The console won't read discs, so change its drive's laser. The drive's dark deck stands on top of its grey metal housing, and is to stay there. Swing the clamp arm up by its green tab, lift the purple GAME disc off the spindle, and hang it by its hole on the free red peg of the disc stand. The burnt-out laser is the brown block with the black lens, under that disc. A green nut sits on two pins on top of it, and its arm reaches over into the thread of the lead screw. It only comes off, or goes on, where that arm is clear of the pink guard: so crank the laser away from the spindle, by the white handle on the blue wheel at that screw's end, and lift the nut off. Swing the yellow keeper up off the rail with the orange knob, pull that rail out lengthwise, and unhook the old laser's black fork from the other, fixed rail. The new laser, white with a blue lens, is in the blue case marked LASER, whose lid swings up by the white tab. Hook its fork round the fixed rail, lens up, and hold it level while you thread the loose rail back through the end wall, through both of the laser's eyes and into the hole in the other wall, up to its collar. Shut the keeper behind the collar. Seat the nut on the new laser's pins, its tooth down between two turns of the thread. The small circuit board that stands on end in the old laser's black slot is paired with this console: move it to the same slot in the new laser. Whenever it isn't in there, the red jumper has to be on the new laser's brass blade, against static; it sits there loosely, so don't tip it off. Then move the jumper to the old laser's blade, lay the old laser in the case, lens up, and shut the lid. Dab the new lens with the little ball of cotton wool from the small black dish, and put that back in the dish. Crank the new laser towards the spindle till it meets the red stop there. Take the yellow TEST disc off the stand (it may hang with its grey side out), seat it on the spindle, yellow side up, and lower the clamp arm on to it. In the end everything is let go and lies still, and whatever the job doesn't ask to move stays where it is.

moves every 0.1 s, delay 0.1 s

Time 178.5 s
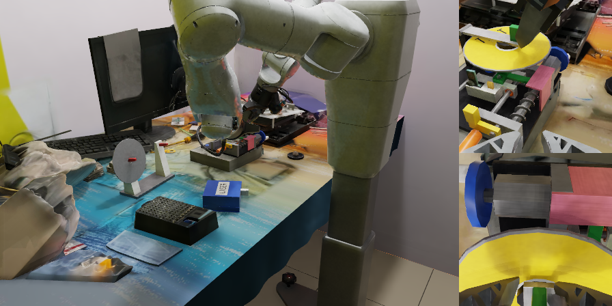C520 R512596580461587530440501420024e575478594 L506592539519547586598500478011e491504427

R504463502
R502465506
R500474507501500502515
R498482505501500502515
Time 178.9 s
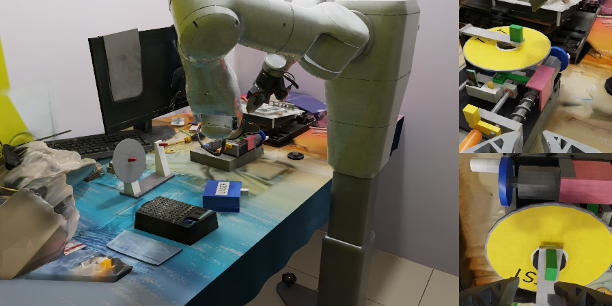C520 R515584581461587530441501420030e583472595 L506592539519547586598500478011e491504427

R497490503500500502509
R497494503
R497496502
R497496502
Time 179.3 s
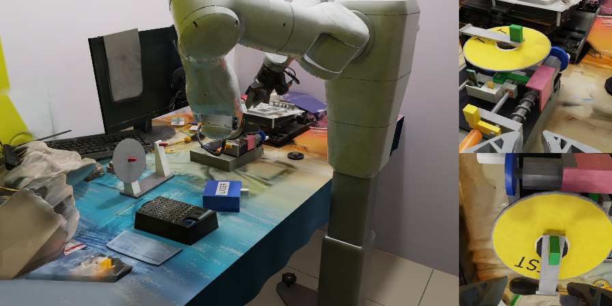C520 R515583581460587530441500419039e586471595 L506592539519547586598500478011e491504427

R496496502
R496496502
R497496502
R497496502
R496496502
R496496502
R497496502
R497496502
R496496502
R496496502
R496496502
R496496502
R496496502
R497497501
R498498500
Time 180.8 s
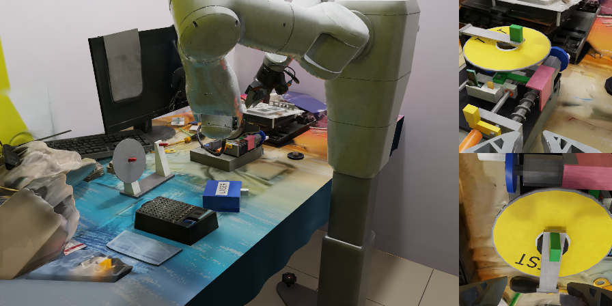C520 R515582581460587530441500419039e586471595 L506592539519547586598500478011e491504427

hold
hold
hold
L500500500500500500539
L500500500500500500539
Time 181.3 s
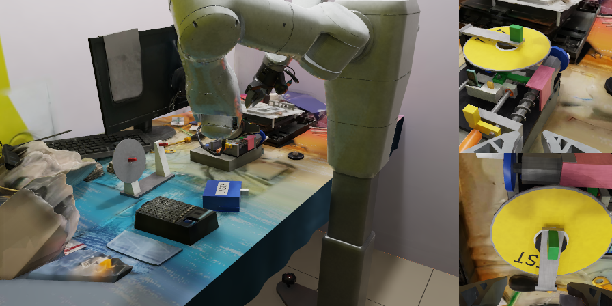C520 R515582581459586530441500419039e586471595 L506592539519547586598500478017e491504427

L500500500500500500526
L500500500500500500507
hold
hold
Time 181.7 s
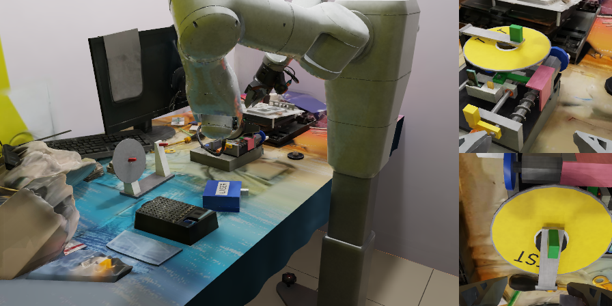C520 R514582581459586530441500420039e586471595 L506592539519547586598500478049e491504427

hold
hold
hold
hold
